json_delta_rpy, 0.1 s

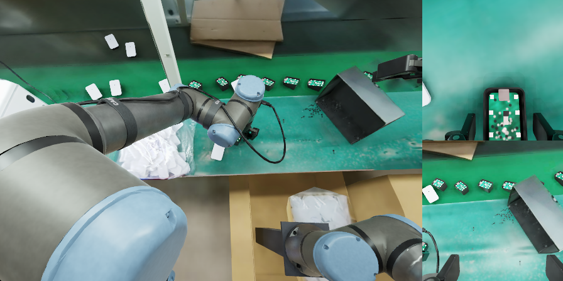R 366 -370 417, 46 -1 -89, -2 -100 0, 87. L 393 -75 29, 0 0 -100, -34 -94 0, 62. Camera 75 1 765, 37 3 -93, 3 -100 -2

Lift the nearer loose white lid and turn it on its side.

{"right": {"grip": 1.00}, "left": {"position": {"x": 0.1, "y": 0.0, "z": -0.4}, "grip": 0.70}}
